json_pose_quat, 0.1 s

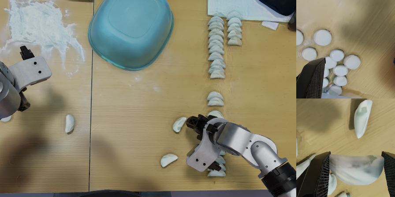R 209 -197 73, 24 21 -95, 43 85 30, 41. L 272 205 111, 0 -2 -100, -86 -51 1, 56. Camera 135 4 865, 17 -10 -98, 0 -99 10
{"right": {"position": [0.209, -0.197, 0.073], "rotation": [0.094, 0.239, 0.957, 0.134], "gripper": 0.041}, "left": {"position": [0.272, 0.205, 0.111], "rotation": [0.009, 0.868, -0.496, 0.003], "gripper": 0.056}}

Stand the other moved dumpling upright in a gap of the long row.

{"right": {"position": [0.208, -0.241, 0.066], "rotation": [0.191, 0.078, 0.977, 0.044], "gripper": 0.039}, "left": {"position": [0.272, 0.206, 0.110], "gripper": 0.057}}
